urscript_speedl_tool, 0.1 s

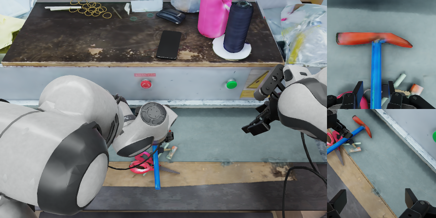R 267 641 432, -36 89 28, 62 0 78, 88. L -36 874 484, -2 96 29, 100 -1 9, 43. Camera 933, 0 80 59, 100 0 0

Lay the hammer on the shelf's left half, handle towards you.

speedl(in_tool([0.000, 0.000, 0.000, 0.00, 0.00, 0.00]), a=5) # right
rq_move(0) # right
speedl(in_tool([0.006, 0.001, 0.040, 0.00, 0.00, 0.00]), a=5) # left
rq_move(133) # left
